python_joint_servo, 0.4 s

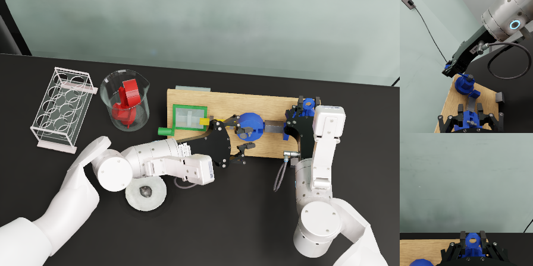R joints 55 38 -77 -82 69 -5 -41, 672 -171 190, 98 4 -17, 4 -100 0, 22. L joints -57 16 73 -48 -19 -28 -23, 605 -62 156, 42 -89 -18, -77 -24 -59, 23. Camera 192 -28 1007, 44 6 -90, 13 -99 0
right.servo_j([0.957, 0.657, -1.336, -1.425, 1.210, -0.091, -0.724])
right.gripper.move(0.022)
left.servo_j([-1.001, 0.287, 1.272, -0.834, -0.331, -0.481, -0.396])
left.gripper.move(0.023)

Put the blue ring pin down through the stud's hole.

right.servo_j([0.936, 0.660, -1.345, -1.426, 1.199, -0.112, -0.725])
right.gripper.move(0.011)
